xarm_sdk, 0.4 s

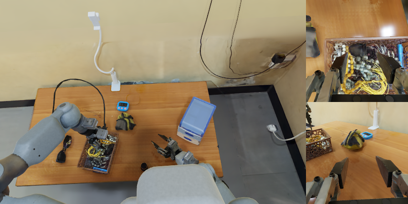R 418 13 94, 71 65 -26, 67 -74 -1, 50. L 406 265 105, -11 -36 -93, -96 29 0, 51. Camera -9 46 1216, 50 -3 -87, -7 -100 -1
right.set_servo_cartesian([418.1, 12.7, 94.1, -178.2, -74.9, 40.4])
right.set_gripper_position(420)
left.set_servo_cartesian([406.5, 264.9, 105.1, -180.0, -22.2, -106.8])
left.set_gripper_position(432)

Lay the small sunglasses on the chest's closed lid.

right.set_servo_cartesian([423.4, 36.9, 99.0, -179.2, -76.9, 44.0])
right.set_gripper_position(504)
left.set_servo_cartesian([406.5, 264.9, 105.1, -180.1, -22.2, -106.7])
left.set_gripper_position(440)
